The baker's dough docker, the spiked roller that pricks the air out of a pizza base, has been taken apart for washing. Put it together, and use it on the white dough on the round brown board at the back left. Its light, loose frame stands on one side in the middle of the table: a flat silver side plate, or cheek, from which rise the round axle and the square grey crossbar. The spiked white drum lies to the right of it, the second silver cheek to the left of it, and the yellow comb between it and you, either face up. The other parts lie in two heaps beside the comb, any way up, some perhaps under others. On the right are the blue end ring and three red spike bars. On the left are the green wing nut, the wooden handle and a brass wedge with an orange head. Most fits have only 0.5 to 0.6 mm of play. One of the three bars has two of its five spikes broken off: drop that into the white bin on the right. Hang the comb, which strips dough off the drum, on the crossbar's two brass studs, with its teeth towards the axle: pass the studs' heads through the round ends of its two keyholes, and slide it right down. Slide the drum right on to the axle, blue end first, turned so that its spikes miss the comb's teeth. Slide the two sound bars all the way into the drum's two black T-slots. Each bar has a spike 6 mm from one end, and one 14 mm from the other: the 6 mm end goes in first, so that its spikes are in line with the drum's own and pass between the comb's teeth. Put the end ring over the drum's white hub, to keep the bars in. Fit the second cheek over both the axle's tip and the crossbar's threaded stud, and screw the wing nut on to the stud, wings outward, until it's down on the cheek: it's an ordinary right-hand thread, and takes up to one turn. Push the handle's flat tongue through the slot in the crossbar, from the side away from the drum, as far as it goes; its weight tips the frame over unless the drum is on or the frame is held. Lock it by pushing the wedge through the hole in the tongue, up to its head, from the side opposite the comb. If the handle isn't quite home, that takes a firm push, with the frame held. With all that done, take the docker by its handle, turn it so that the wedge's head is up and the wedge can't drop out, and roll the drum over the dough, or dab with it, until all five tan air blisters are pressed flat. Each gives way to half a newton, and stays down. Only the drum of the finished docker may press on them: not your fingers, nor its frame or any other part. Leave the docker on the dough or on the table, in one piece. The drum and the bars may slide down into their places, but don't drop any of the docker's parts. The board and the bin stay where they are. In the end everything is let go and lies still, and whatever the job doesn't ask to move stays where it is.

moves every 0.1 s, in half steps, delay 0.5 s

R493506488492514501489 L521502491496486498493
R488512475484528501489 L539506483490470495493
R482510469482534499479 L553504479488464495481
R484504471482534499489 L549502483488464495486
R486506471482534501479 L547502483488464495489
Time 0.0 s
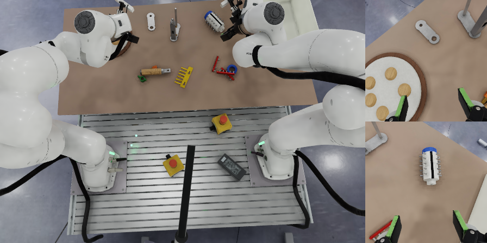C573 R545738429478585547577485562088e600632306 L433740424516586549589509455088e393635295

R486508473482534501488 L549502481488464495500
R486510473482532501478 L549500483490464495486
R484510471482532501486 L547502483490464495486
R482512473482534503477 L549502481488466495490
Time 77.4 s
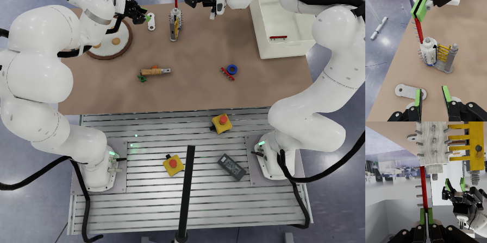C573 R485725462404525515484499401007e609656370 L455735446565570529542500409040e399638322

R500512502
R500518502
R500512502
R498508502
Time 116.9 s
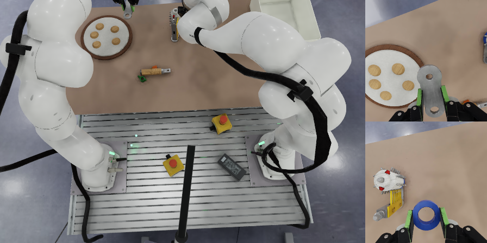C573 R501732442499594535600500501048e563641322 L434732451500600499599500488035e408644335

R462514530498482500490
R468518526498486500490
R471516522498488500490
R483510511498492500490
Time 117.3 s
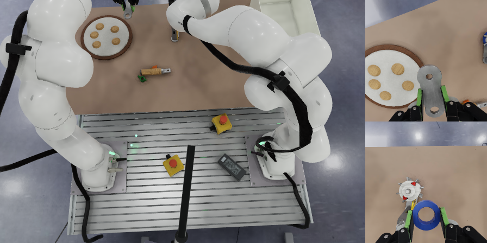C573 R492731451494594535598499518048e557645328 L434732451501600499599499488035e408644335

R494516504
R496524498
R496528500
R496526502
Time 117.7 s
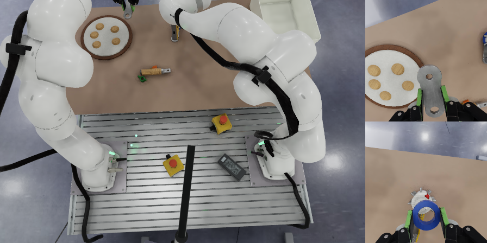C573 R486732456490594534596500529048e553650332 L434732451501600499599499488035e408644335

R496522500
R496522500
R498522502
R498518500
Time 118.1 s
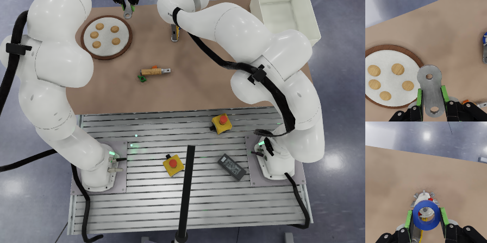C573 R485735457490594534595499530048e551651334 L434732451501600499599499488035e408644335

R498512500
R498508498
R498508498
R498508498
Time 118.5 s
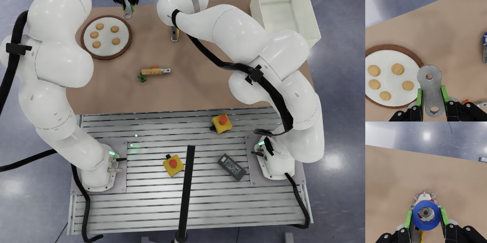C573 R485737457490594533595499530048e550652334 L434732451501600499599499488035e408644335

R498508498
R500506500
hold
hold
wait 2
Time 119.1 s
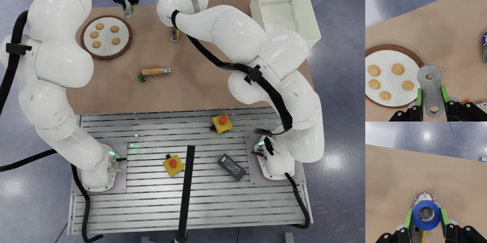C573 R485738457490594533595500530048e550653334 L434732451501600499599499488035e408644335

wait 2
R498502500
hold
R500502500500498502490
R500502498
hold
R500502496
hold
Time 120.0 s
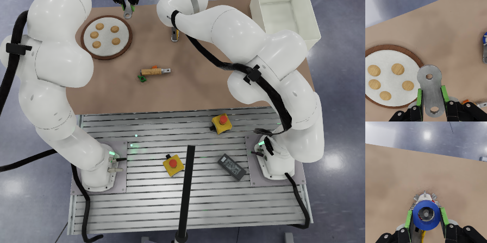C573 R485739457490594533595500530048e550653334 L434732451501600499599499488035e408644335

R502502498
R500502498
R500504500
R500504500
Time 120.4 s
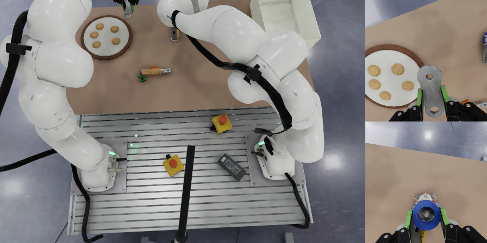C573 R484739457489594533595500531048e550653335 L434732451501600499599499488035e408644335

R500504500
R500504502
R500506502
R500506502
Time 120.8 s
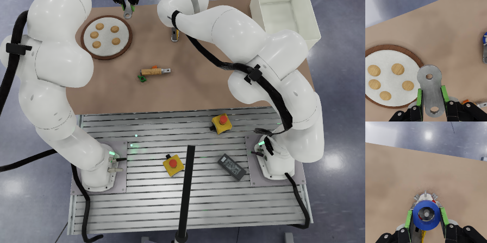C573 R485740457489594533595500531048e550653334 L434732451501600499599499488035e408644335

R500508500
R500506500
R500506500
hold
hold
